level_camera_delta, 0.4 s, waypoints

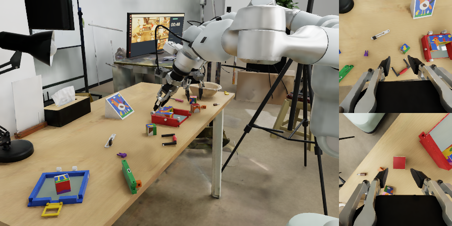R 126 421 1398, 5 99 -11, -94 1 -35, 63. L -39 342 1033, -44 85 27, 46 -4 89, 46. Camera 484, 0 33 94, 100 0 0

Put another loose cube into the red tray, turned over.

R494498514485502495501 L500500500500500500501
